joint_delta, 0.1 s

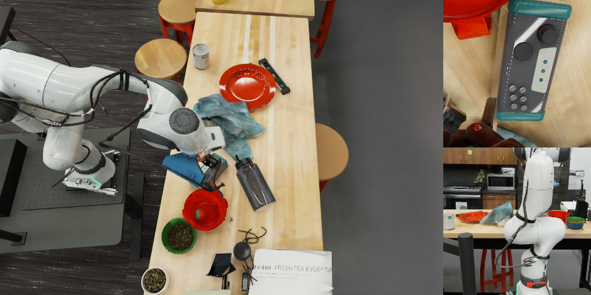R joints -1 -11 -17 -123 5 115 -76, 490 -136 135, 7 12 -99, -82 57 1, 87. Camera 527 -544 1040, 3 45 -89, 100 -8 0

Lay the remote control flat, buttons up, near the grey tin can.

R502516502476515551520501
